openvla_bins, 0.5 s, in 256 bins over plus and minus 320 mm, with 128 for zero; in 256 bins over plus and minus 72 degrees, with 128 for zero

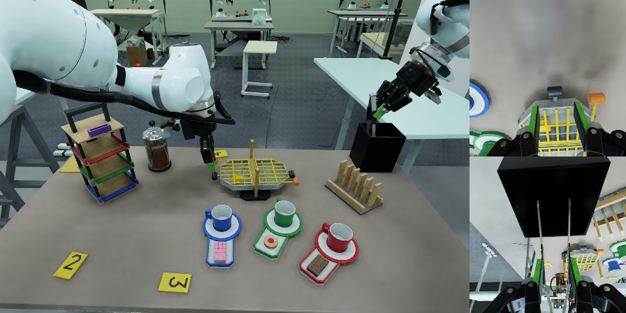R 447 -142 848, -52 70 49, -2 56 -83, 37. L -70 17 816, 14 82 56, -6 -56 83, 47. Camera 563, 1 -83 -57

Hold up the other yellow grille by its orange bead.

134 149 143 128 128 128 106 128 128 128 128 128 128 135
